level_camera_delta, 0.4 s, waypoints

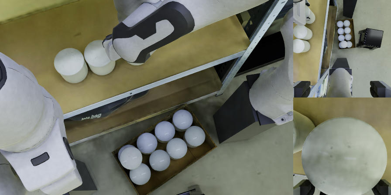R -17 811 401, 9 98 -16, 87 1 50, 75. L -158 503 89, -2 100 2, 47 2 -88, 78. Camera 1409, 0 95 30, 100 0 0

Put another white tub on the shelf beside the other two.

R485507504502500502485 L500500500500500500501
